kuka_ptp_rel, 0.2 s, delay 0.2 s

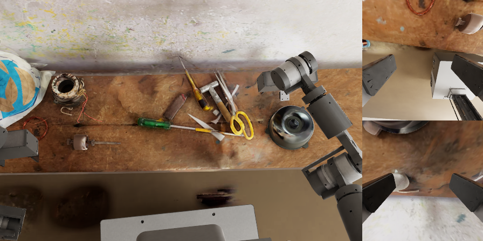R joints 150 -86 48 46 33 -85 26, 556 -359 46, 20 0 -98, -1 100 0, 86. L joints -120 -77 111 -114 -31 137 -38, 367 423 158, -3 1 -100, 4 -100 -1, 86. Camera 76 0 1195, 33 -3 -94, -10 -100 0

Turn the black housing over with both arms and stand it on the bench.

R: PTP_REL {A1 -0.47, A2 1.20, A3 0.48, A4 2.13, A5 0.45, A6 -2.18, A7 -0.10}
